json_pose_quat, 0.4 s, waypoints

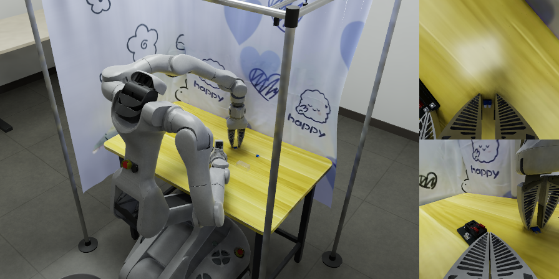R 466 68 19, 68 65 -34, 66 -74 -10, 0. L 576 16 15, 0 0 -100, 74 -67 0, 27. Camera -849 -995 1239, 63 53 -56, 64 -77 0
{"right": {"position": [0.466, 0.068, 0.019], "rotation": [0.241, -0.775, -0.265, -0.520], "gripper": 0.000}, "left": {"position": [0.576, 0.016, 0.015], "rotation": [0.001, -0.915, -0.404, 0.001], "gripper": 0.027}}

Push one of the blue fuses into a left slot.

{"right": {"position": [0.466, 0.068, 0.020], "rotation": [0.241, -0.778, -0.263, -0.517]}, "left": {"position": [0.575, 0.017, 0.015], "rotation": [0.001, -0.914, -0.406, 0.001], "gripper": 0.013}}
